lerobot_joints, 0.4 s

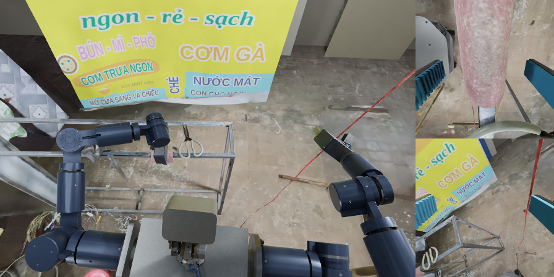R joints 102 76 97 108 154 -34 -131, 384 -404 1343, 80 0 -60, -31 -85 -42, 92. L joints -26 84 24 -81 -117 75 -161, 445 187 1004, 6 1 -100, 99 9 6, 79. Camera -82 -36 2047, 52 3 -85, 9 -100 2
{"right_j1.pos": 102.3, "right_j2.pos": 76.2, "right_j3.pos": 96.7, "right_j4.pos": 108.2, "right_j5.pos": 153.9, "right_j6.pos": -34.0, "right_j7.pos": -130.7, "right_grip.pos": 100, "left_j1.pos": -26.5, "left_j2.pos": 83.5, "left_j3.pos": 23.9, "left_j4.pos": -80.9, "left_j5.pos": -116.7, "left_j6.pos": 75.2, "left_j7.pos": -161.4, "left_grip.pos": 86}

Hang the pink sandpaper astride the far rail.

{"right_j1.pos": 102.3, "right_j2.pos": 76.2, "right_j3.pos": 96.7, "right_j4.pos": 108.2, "right_j5.pos": 153.9, "right_j6.pos": -34.0, "right_j7.pos": -130.7, "right_grip.pos": 100, "left_j1.pos": -27.1, "left_j2.pos": 83.7, "left_j3.pos": 26.3, "left_j4.pos": -82.0, "left_j5.pos": -117.4, "left_j6.pos": 72.4, "left_j7.pos": -161.3, "left_grip.pos": 43}
